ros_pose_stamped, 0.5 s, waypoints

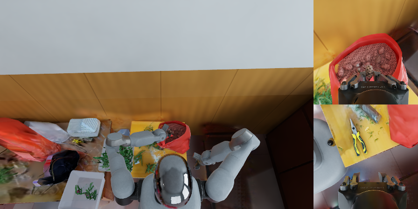R 273 -259 118, 8 15 -98, 90 -43 0, 48. L 551 -45 220, 47 -32 -82, -58 -82 -2, 20. Camera -115 40 1658, 56 2 -83, -1 -100 -3
right_pose: {position: {x: 0.2732, y: -0.2587, z: 0.1180}, orientation: {x: -0.842, y: -0.533, z: -0.074, w: 0.045}}
right_gripper: {position: 0.0483}
left_pose: {position: {x: 0.5515, y: -0.0451, z: 0.2201}, orientation: {x: 0.908, y: -0.292, z: 0.288, w: 0.083}}
left_gripper: {position: 0.0198}

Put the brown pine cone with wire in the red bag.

right_pose: {position: {x: 0.2731, y: -0.2588, z: 0.1179}, orientation: {x: -0.841, y: -0.533, z: -0.074, w: 0.045}}
right_gripper: {position: 0.0480}
left_pose: {position: {x: 0.6104, y: -0.0845, z: 0.1921}, orientation: {x: 0.901, y: -0.292, z: 0.307, w: 0.097}}
left_gripper: {position: 0.0000}
